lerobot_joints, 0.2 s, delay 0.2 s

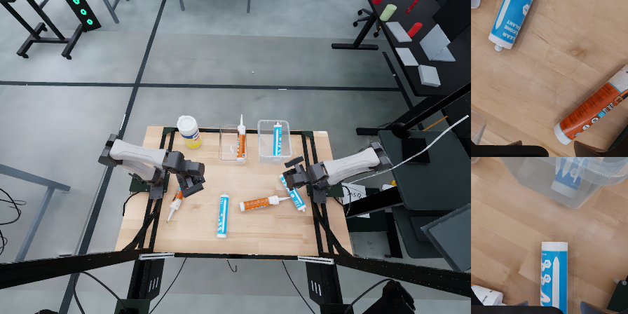R joints 17 62 39 -61 22 74, -10 -301 91, 35 18 -92, 46 -89 0, 66. L joints -11 75 61 -67 4 57, 3 240 146, -9 -15 -98, -45 89 -10, 68. Camera -291 23 1052, 41 0 -91, 2 -100 2
{"right_j1.pos": 17.0, "right_j2.pos": 62.0, "right_j3.pos": 38.7, "right_j4.pos": -60.7, "right_j5.pos": 22.2, "right_j6.pos": 74.1, "right_grip.pos": 90, "left_j1.pos": -11.0, "left_j2.pos": 75.0, "left_j3.pos": 61.5, "left_j4.pos": -67.1, "left_j5.pos": 3.8, "left_j6.pos": 57.1, "left_grip.pos": 92}

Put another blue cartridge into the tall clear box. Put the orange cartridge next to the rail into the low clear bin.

{"right_j1.pos": 16.9, "right_j2.pos": 63.7, "right_j3.pos": 38.4, "right_j4.pos": -60.4, "right_j5.pos": 19.3, "right_j6.pos": 76.0, "right_grip.pos": 90, "left_j1.pos": -33.7, "left_j2.pos": 75.3, "left_j3.pos": 47.8, "left_j4.pos": -70.3, "left_j5.pos": 1.7, "left_j6.pos": 75.3, "left_grip.pos": 94}
